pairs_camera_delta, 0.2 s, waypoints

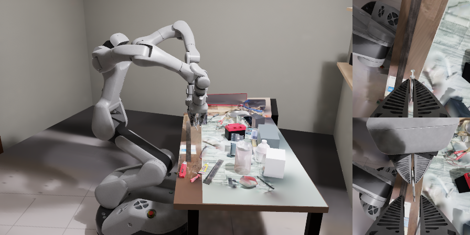R 117 36 1878, -5 71 71, 99 -4 11, 40. L 113 40 1946, 6 99 9, 98 -7 20, 8. Camera 815, 0 -94 -34

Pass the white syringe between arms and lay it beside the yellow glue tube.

R: position x=+0 y=-1 z=+4 rotation rx=+0.0 ry=-0.8 rz=-0.3 grip=+1 | L: position x=-2 y=-2 z=-2 rotation rx=-0.1 ry=+3.1 rz=+1.1 grip=-8
